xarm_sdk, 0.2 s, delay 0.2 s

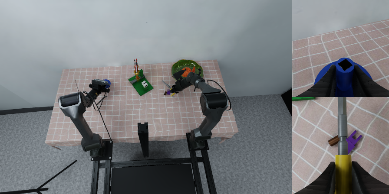R 331 -208 80, 19 35 -92, 51 -84 -21, 19. L 436 270 87, 85 -34 -41, -37 -93 -1, 18. Camera -187 8 1011, 46 -2 -89, -8 -100 -2
right.set_servo_cartesian([330.8, -207.6, 80.4, -167.2, -19.6, 27.0])
right.set_gripper_position(159)
left.set_servo_cartesian([435.5, 269.6, 86.6, -178.4, -66.0, -23.4])
left.set_gripper_position(151)

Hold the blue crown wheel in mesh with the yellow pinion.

right.set_servo_cartesian([305.5, -167.3, 93.1, -157.5, -20.9, 23.9])
right.set_gripper_position(0)
left.set_servo_cartesian([435.8, 246.4, 109.0, -150.8, -61.2, -54.8])
left.set_gripper_position(0)
